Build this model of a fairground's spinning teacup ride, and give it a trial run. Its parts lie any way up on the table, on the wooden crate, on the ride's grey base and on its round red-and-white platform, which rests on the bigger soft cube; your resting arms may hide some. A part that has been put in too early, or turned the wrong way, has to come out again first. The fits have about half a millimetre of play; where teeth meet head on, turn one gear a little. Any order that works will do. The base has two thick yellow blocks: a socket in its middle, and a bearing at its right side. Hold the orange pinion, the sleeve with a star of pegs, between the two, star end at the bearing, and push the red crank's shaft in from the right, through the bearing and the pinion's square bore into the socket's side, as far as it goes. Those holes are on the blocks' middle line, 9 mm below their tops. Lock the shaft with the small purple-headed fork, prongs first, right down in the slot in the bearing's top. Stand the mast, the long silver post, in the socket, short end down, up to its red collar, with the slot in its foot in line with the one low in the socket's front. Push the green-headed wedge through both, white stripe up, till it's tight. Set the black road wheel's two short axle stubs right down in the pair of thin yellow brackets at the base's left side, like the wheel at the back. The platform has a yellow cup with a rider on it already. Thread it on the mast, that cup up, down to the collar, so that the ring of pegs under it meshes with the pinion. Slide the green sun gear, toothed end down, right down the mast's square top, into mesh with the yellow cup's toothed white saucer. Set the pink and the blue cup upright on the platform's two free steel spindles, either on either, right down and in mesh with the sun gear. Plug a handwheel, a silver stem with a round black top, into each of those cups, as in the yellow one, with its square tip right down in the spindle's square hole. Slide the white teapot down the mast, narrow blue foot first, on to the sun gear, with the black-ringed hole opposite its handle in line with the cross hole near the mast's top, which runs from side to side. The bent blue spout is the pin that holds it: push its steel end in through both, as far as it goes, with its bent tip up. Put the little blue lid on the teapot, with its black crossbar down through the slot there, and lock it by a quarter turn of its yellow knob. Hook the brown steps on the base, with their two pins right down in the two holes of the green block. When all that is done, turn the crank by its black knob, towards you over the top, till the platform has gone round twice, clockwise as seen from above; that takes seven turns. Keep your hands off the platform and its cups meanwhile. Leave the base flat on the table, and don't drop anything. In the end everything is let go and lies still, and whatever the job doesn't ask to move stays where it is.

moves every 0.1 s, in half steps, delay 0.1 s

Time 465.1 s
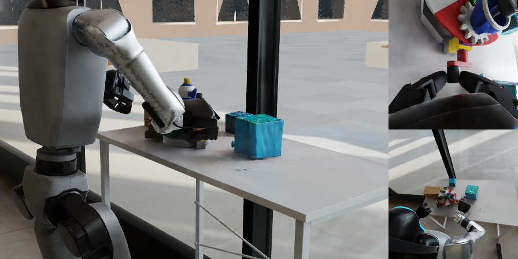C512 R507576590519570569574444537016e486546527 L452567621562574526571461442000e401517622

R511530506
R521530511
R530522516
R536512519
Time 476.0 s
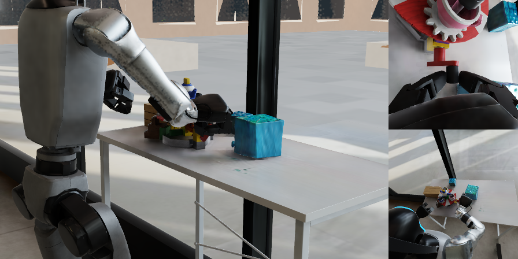C512 R515573594518571568574445538016e489543530 L452567621562574526571461442000e401517622

R470494487
R475500490
R481502493
R489502496
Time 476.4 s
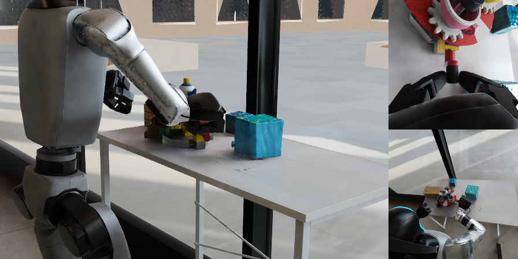C512 R511572591518571568574445538016e488544528 L452567621562574526571461442000e401517622

R492500499
R494500500
R494500500
R494500500
R494500500
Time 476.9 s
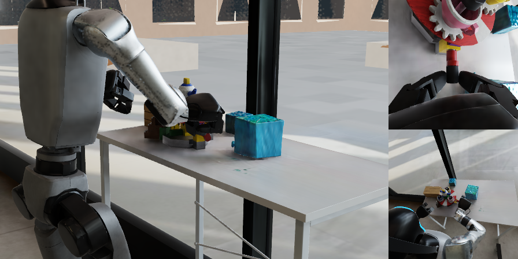C512 R510573591518571568574445538016e488545527 L452567621562574526571461442000e401517622

R494498500
R494498500
hold
hold
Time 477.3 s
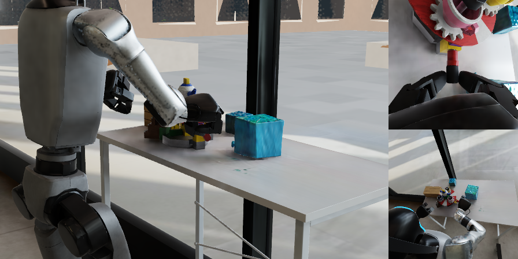C512 R510573591518571568574445538016e488545527 L452567621562574526571461442000e401517622

hold
hold
R501500502500500500523 L500500500500500500540
R503500500500502500523 L500500500500500500540
R503500500500502500518 L500500500500500500540
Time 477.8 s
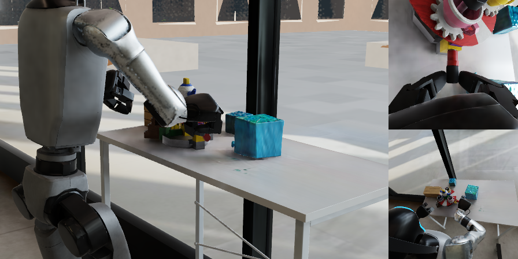C512 R510572591519571568574444538018e487545527 L452567621562574526571461442009e401517622

R503504497498500504511 L500500500500500500537
R505506496497500503508 L500500500500500500528
R503506497498502504506 L500500500500500500520
R500504497498502504505 L500500500500500500513
